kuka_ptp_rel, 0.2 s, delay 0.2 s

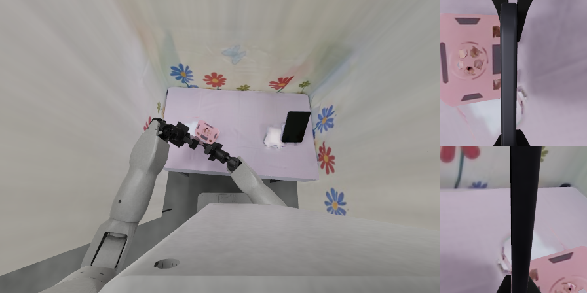R joints 8 -7 34 77 23 14 15, 429 144 158, 57 78 -27, 81 -48 32, 6. L joints -9 25 -9 -106 -57 -18 76, 439 215 237, 19 -30 -93, -81 48 -32, 6. Torso joints -41. Base. Head 0 72. Camera 159 59 970, 30 -1 -95, 1 -100 1

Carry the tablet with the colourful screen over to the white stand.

R: PTP_REL {A1 0.00, A2 -0.05, A3 0.00, A4 0.44, A5 -0.39, A6 0.96, A7 0.03}
R: GRIP(22.0)
L: PTP_REL {A1 0.01, A2 -0.03, A3 -0.02, A4 0.11, A5 -0.21, A6 -0.09, A7 -0.07}
L: GRIP(0.0)
